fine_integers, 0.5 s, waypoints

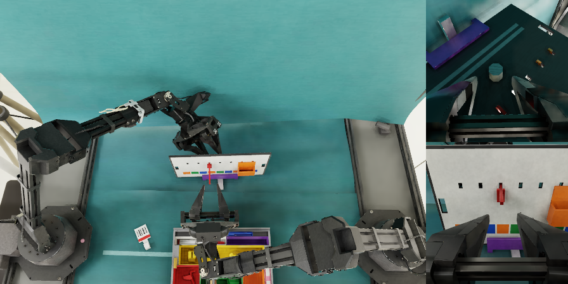R 130 26 123, 100 3 2, 3 -100 1, 32. L 240 21 123, -46 -62 -63, 0 -71 70, 41. Camera -147 -4 1031, 42 3 -91, 2 -100 -2
13040,2620,12338,-21833,-474,-22344,3209,23983,2148,12342,23063,-2342,-5577,4098

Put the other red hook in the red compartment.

16112,2898,12832,-21646,-279,-22402,3300,23984,2146,12348,23063,-2322,-5574,4016
